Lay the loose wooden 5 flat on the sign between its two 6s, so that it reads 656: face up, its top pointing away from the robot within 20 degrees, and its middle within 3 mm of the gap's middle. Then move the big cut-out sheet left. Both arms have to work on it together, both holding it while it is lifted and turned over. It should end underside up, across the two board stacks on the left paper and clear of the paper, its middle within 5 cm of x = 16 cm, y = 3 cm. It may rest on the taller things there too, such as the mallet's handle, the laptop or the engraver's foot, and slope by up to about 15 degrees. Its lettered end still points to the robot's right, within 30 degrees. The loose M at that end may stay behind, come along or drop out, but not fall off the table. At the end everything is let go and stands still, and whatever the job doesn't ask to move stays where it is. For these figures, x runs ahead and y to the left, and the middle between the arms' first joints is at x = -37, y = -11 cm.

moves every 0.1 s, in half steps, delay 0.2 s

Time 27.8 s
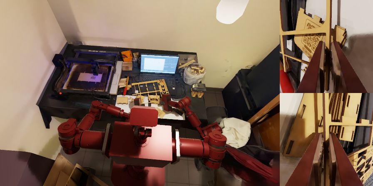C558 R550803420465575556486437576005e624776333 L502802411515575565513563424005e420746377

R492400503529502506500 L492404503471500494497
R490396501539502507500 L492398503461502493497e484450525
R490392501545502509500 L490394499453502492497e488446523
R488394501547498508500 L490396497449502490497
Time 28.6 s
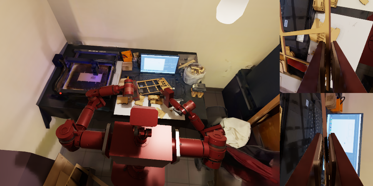C558 R545760421455528585495404529005e629777327 L498762411525596510516506401004e418723386

R490440499533486509500 L492440497463504493497
R492458499523490506500 L496456498474502496497
R494472498514494503500 L496470498482502497497
R496486500508498501490 L498486498492502499497
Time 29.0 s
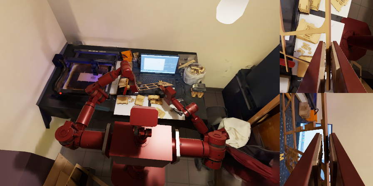C558 R543748421447507584499400508005e634777323 L496751411529595486514481403004e420715387

R500496500 L500496500
hold
hold
hold
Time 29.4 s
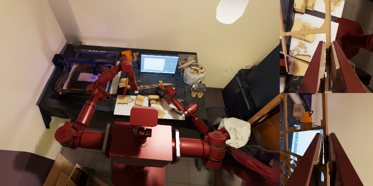C558 R542747421446505584499400506004e634777323 L495750411529594484514479403004e421712387

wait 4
R494498500494500498497 L494498502508502499509
R488496501486500499497 L486496505516502501500
R478494502478502498497 L477494510528504502500
R472492502472504496497 L471492516536504503500
